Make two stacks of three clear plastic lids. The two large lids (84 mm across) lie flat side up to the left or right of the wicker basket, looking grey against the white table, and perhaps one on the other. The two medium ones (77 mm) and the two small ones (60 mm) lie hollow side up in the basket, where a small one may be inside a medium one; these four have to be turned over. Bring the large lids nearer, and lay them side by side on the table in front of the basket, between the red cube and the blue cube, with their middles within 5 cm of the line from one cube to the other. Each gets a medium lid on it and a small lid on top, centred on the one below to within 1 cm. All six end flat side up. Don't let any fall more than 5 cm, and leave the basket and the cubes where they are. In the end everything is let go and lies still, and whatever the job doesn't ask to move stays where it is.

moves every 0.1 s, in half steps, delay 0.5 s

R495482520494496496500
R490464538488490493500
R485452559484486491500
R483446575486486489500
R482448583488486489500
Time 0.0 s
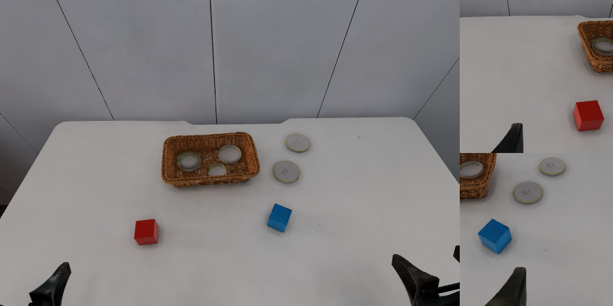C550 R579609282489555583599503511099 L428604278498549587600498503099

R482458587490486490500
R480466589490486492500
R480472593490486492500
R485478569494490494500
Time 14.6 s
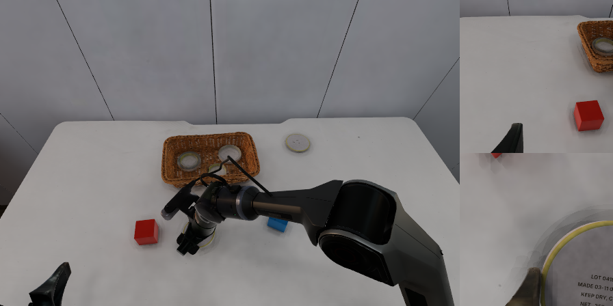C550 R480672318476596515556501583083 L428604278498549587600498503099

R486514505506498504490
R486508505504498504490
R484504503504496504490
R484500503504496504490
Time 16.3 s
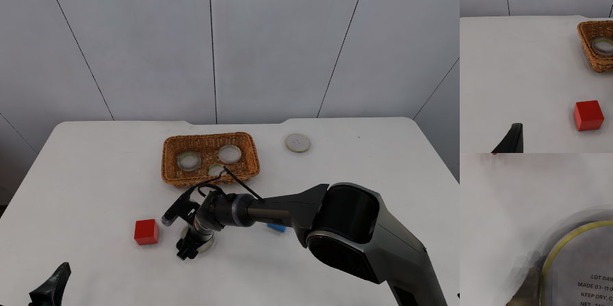C550 R479678318474595516555501584083 L428604278498549587600498503099

hold
hold
hold
hold
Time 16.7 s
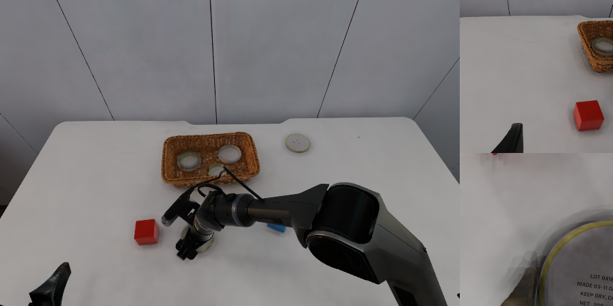C550 R479678318474595516555501584098 L428604278498549587600498503099

R502474500
R504448500
R514412509500504500500
R523386517500506500500
R550390540500514500500
R573404559500520500500
R587442568500524500500
R587470566498524500500
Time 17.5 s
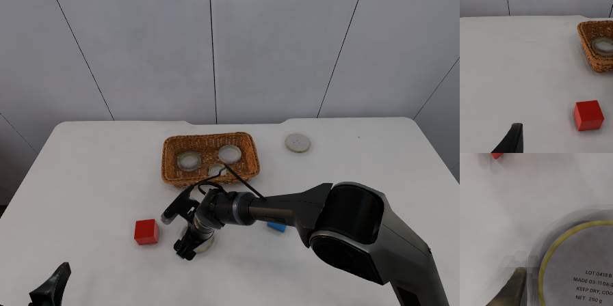C550 R479672318474595517555500583099 L428604278498549587600498503099

R584490558498522498500
R561502535496514498500
R559504535498514498500
R562502541498514500500
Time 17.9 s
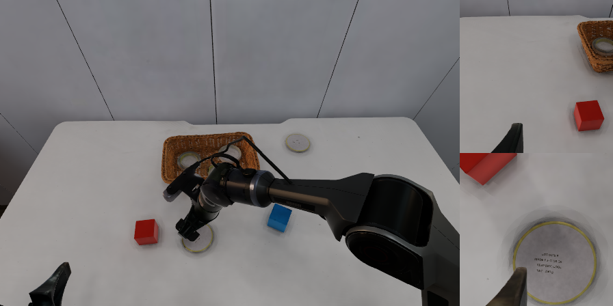C550 R486655327474594521562499579099 L428604278498549587600498503099

R570502551500518500500
R554502540500514502500
R554500542500516502500
R560500545500516502500
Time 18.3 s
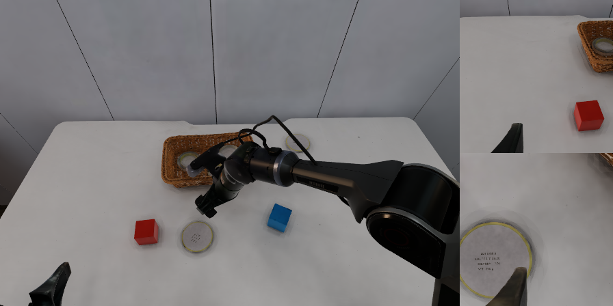C550 R496653335476594524569499572099 L428604278498549587600498503099

R568500553502518502500
R552498540502514502500
R554500542502516504500
R558498547502516504500
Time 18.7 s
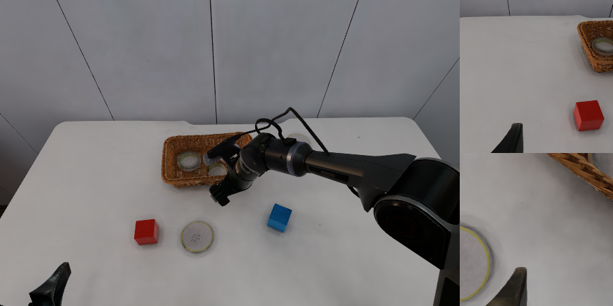C550 R505654343479594526575499566099 L428604278498549587600498503099

R566498555502518504500
R552498542500514502500
R552498544502516502500
R556500548502516502500
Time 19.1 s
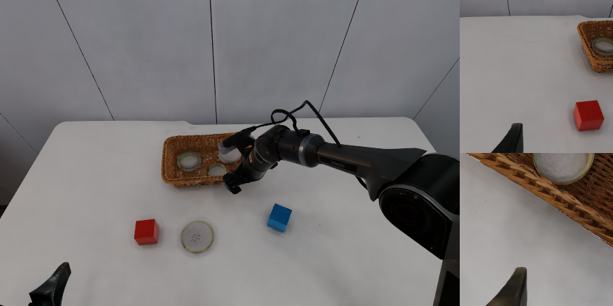C550 R514654351481594529581498559099 L428604278498549587600498503099

R564504555500518502500
R550506544500516502500
R554504544500516502500
R558506547500518504500
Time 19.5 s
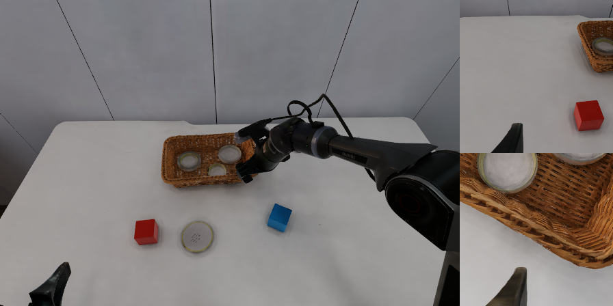C550 R523653359482593533585498552099 L428604278498549587600498503099

R566506553500518504500
R552506540498514502500
R554506540498516502500
R560506543498516502500
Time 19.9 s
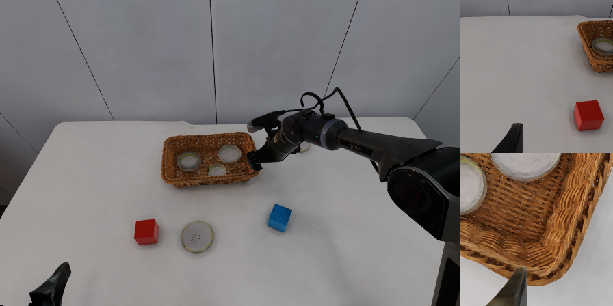C550 R531652367484592536589498545099 L428604278498549587600498503099

R566506549498518502500
R552508536498516502500
R556508538496516502500
R560508543496518502500
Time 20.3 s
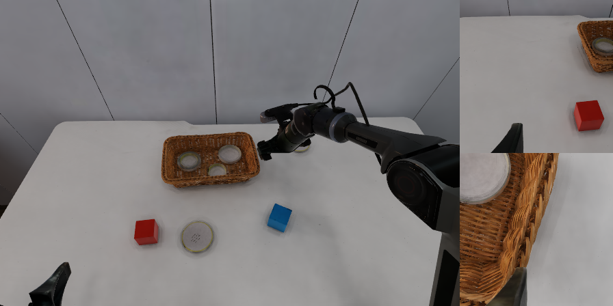C550 R539652375486591539593498537099 L428604278498549587600498503099

R566508551498520504500
R551510534498516504500
R553516532498516504500
R551520532496516504500
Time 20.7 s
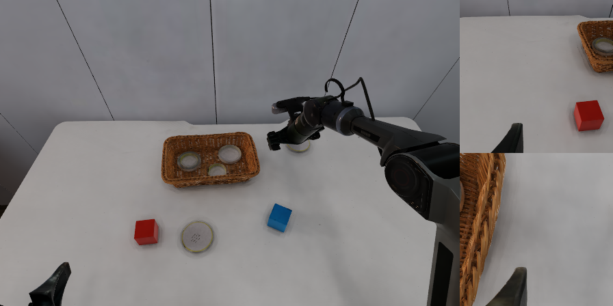C550 R548652383489590541596498529099 L428604278498549587600498503099

R547520532496514504500
R543520526496514504500
R531516515496510504500
R524520509496508502500
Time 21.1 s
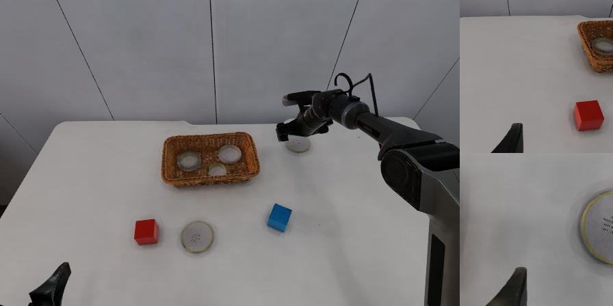C550 R556653391492590543598498521099 L428604278498549587600498503099

R518524505496506502500
R514526503498506502500
R514526503498506502500
R516522505498506504500
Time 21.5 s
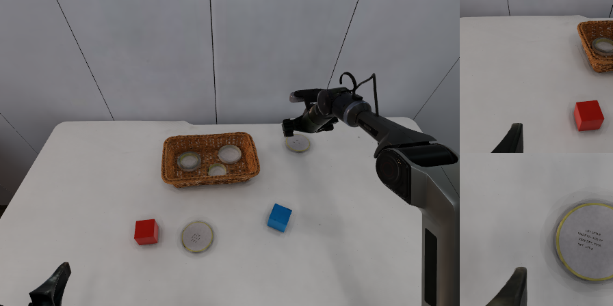C550 R562655396494590544599499515099 L428604278498549587600498503099

R516524507
R518524507
R516516507
R510510504
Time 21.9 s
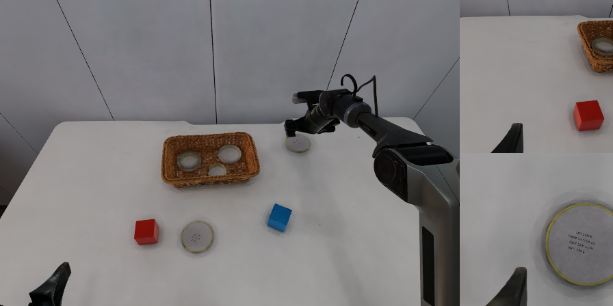C550 R563658397495590543599499514099 L428604278498549587600498503099

R506504504
R506502504
R506502504
R506502504
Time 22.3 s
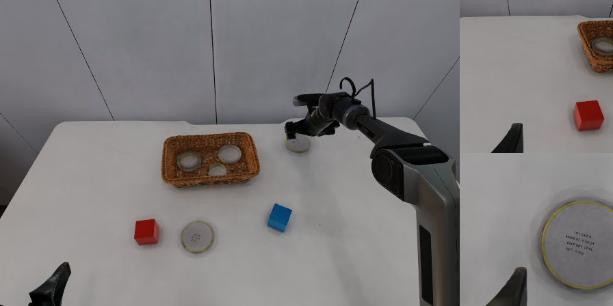C550 R565661397495591542599500512099 L428604278498549587600498503099

R504502502
R504502500
hold
hold
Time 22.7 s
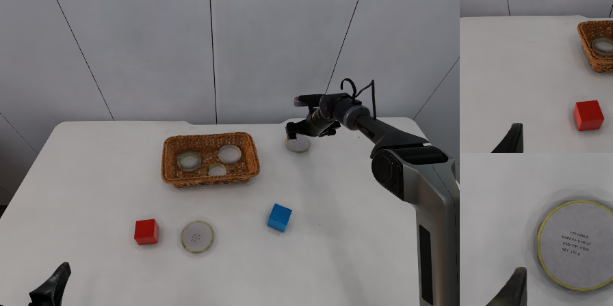C550 R565661398495590542599500512099 L428604278498549587600498503099

hold
hold
R495522516
R493540530500502500500
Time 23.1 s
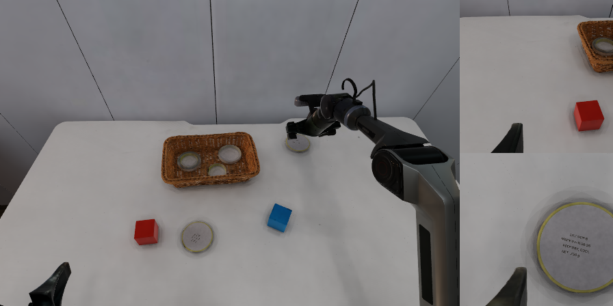C550 R565661398494590543599501511099 L428604278498549587600498503099

R492548536
R495546528
R497538514
R500532504
R502526498
R502520498
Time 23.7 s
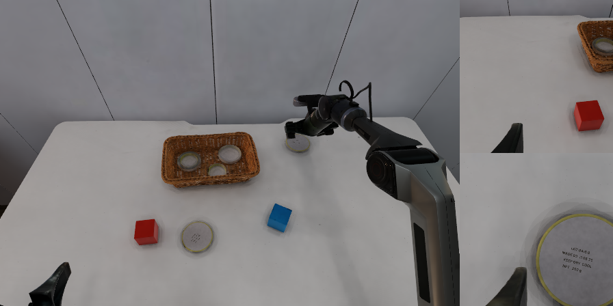C550 R565666403494590544599501511099 L428604278498549587600498503099

R502516500
R502516502
R502520500
R500524498
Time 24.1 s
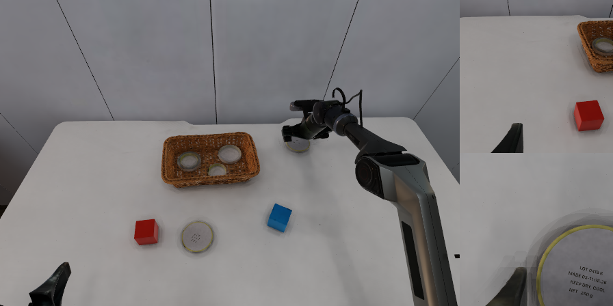C550 R564673404495590543599501511099 L428604278498549587600498503099

R500518498
R502510498
R502506498
R502506496
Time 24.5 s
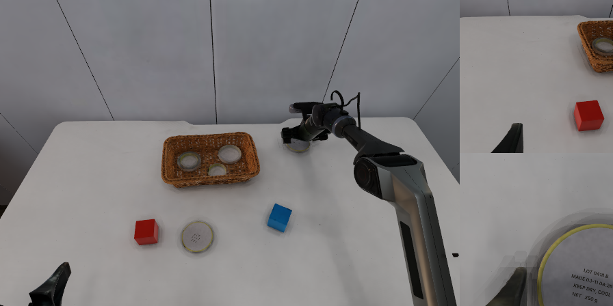C550 R564675404494590543599501511099 L428604278498549587600498503099

R502506496
R502506496
R502506496
R502504498
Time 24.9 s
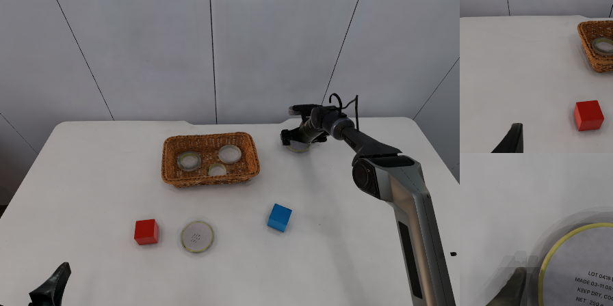C550 R564676405494590543599501511099 L428604278498549587600498503099

hold
hold
hold
hold
hold
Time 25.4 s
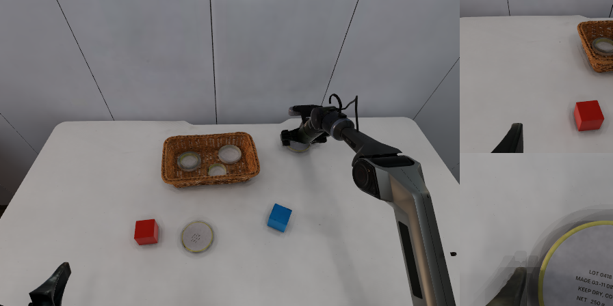C550 R564677404494590543599501510099 L428604278498549587600498503099

R500500500502500498475
R500500500502500498475
R502498500500500500486
R500496500500498500492
R500498498500498500492
R498498498500498500492
R498478498 L499476512496502498460
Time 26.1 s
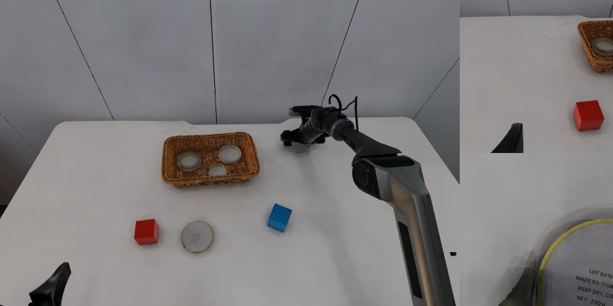C550 R564677404495590543600501510083 L428604278498549587600498503099

R498460498498500502490 L499454526492502496460
R496434494 L502426552488504495460
R494412494500498502490 L503412572486504493460
R481396485504492502490 L510410597486506493467
R469392475504486502490 L513416611486506493484
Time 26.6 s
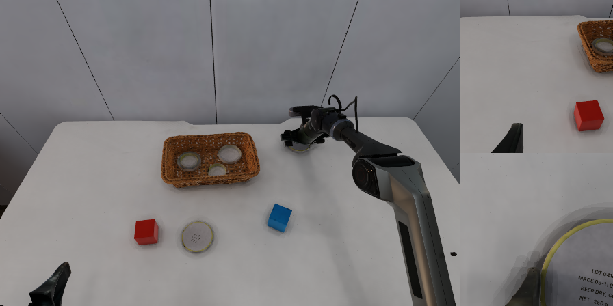C550 R565677404495590543599501510083 L428603278498550587600498503085

R456416460502482502490 L517438607488504493500
R448444450500478502490 L520454599492504494500
R444464446498476502490 L524464591492506496500
R459478466500484502490 L517476563496504496500
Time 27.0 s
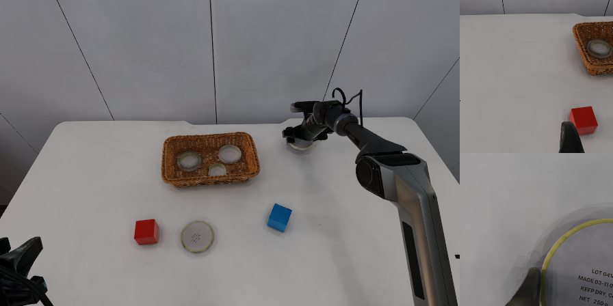C550 R565667403495591542599500511083 L428591287502558582600496500024

R459482468502484502490 L521482563496504496500
R458484462504482502490 L525486569496502498500
R452484450504478502490 L530484585494504498500
R459484466504484502490 L519488563
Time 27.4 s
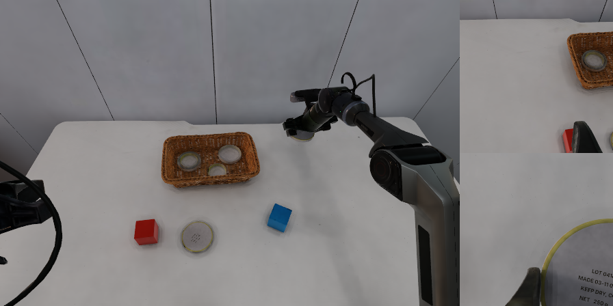C550 R560656395491591541598500522083 L431582303505563577600494498020

R457486466504484502490 L523492563496502498500
R456488462504482504490 L531498569496502498500
R450490452504478504490 L538496582496502498500
R459490468504484504490 L527498561
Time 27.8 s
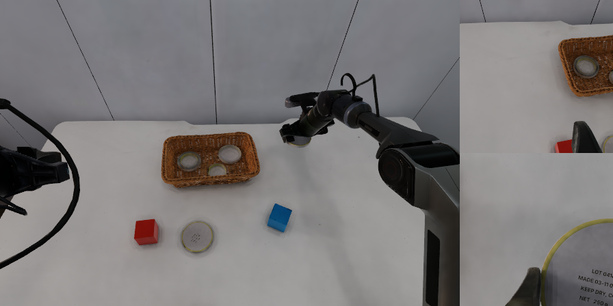C550 R555655388487591539595500531083 L434580313507566574600494496020

R457490466504484502490 L529506561496502498500
R456490462504482502490 L535508566496502498500
R448490452504478502490 L545510578496504498500
R444490448504476504490 L549518580496504500500
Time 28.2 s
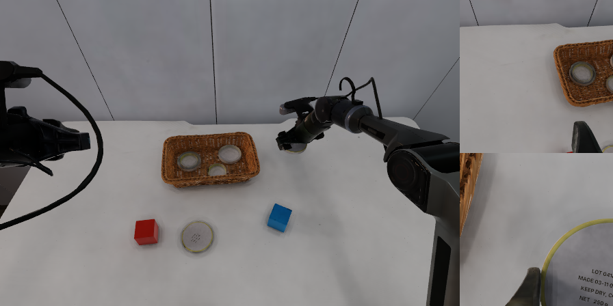C550 R550655381483591537592500540083 L438580324509569572600493495020

R444490446504476504490 L551522578496504500500
R446492448504476502490 L551524578496504500500
R446492448504476502490 L553528574
R446492448502476502490 L555530572496502498500
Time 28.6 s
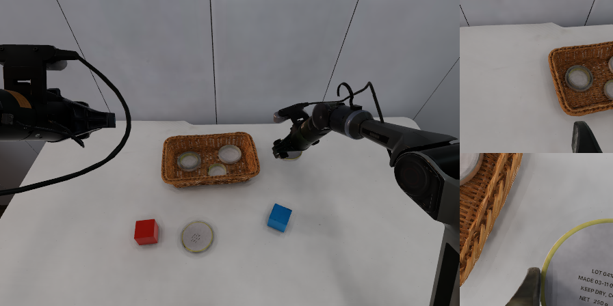C550 R545655374480591535587500549083 L443583334510573568600493493020

R446492446502476504490 L557532569496502498500
R446492446502476504490 L557536567496504500500
R446492446502476504490 L557542563
R446492446504476502490 L557544561498504500500
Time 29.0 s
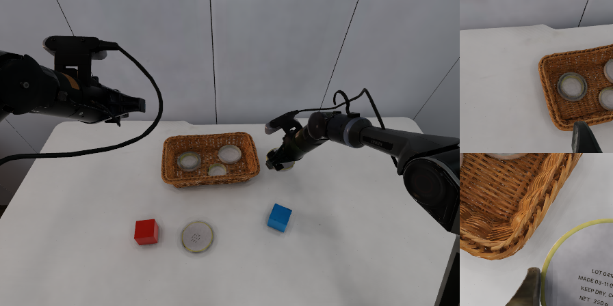C550 R537655364474591532579500562083 L451588348511576565599494491020

R446492444504478502490 L560546557498504500500
R448492444502478502490 L560548555498504500500
R448492444502478504490 L560548551498504500500
R448494446502476504490 L560552549498502500500
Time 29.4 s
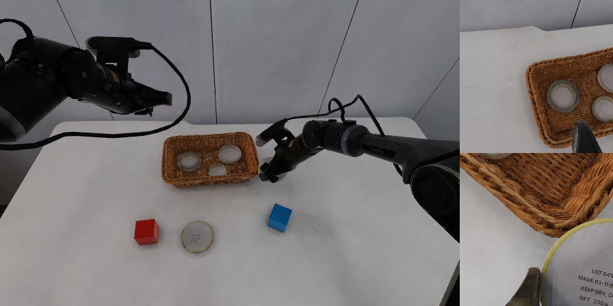C550 R531655356470591528571501571083 L459595356511578562599494489020

R448494444502476504490 L560554545498502500500
R448494444502476502490 L562556543498502500500
R448498444502478502490 L560558539498504500500
R448504444502478504490 L561560535498504500500
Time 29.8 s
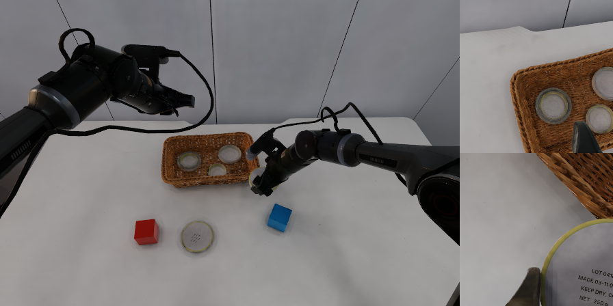C550 R524654347467591524561501580083 L467604365512580559599495487020

R448508446502478504490 L561560533498504500500
R452516448500480504490 L561562529
R454524452500480504490 L561564527498504500500
R456532452500482504490 L559566525
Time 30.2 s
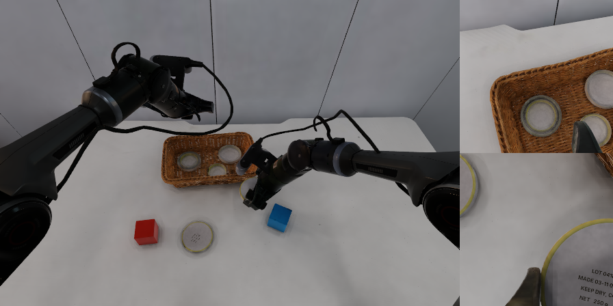C550 R517655337464591520549501587083 L476614371512582556599496485020

R464548458500484502490 L559568521498504500500
R470560465498488502490 L557568517498504500500
R475564471498490500490 L557570515
R483544481 L542544510
